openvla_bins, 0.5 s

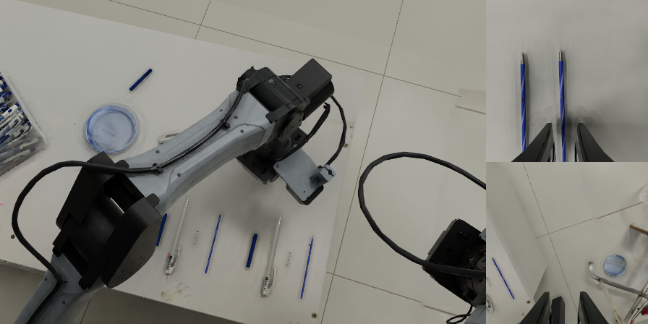R 256 120 576, 15 10 98, 81 56 -18, 20. L 53 8 832, 9 36 93, -70 69 -20, 17. Camera 812, 0 -32 -95

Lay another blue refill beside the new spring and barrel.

128 128 128 128 128 128 52 128 128 128 128 128 128 43
